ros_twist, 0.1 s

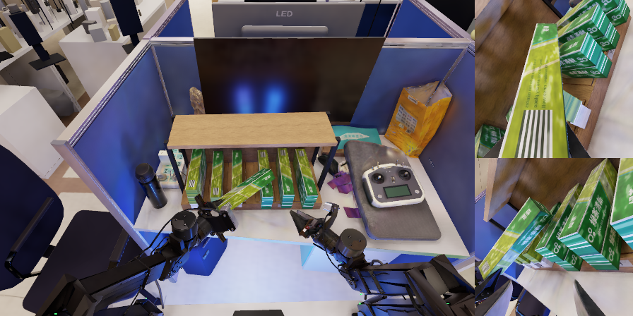R 289 -137 149, 78 62 -6, 39 -57 -72, 58. L 315 88 176, 78 -60 -19, -50 -41 -76, 34. Camera -84 36 849, 66 1 -75, -1 -100 -3

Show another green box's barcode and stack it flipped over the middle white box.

right_twist: {linear: {x: 0.041, y: 0.069, z: -0.030}, angular: {x: -0.60, y: -0.29, z: -0.39}}
right_gripper: {position: 0.058}
left_twist: {linear: {x: 0.064, y: 0.035, z: 0.002}, angular: {x: -0.37, y: 0.38, z: 0.48}}
left_gripper: {position: 0.000}
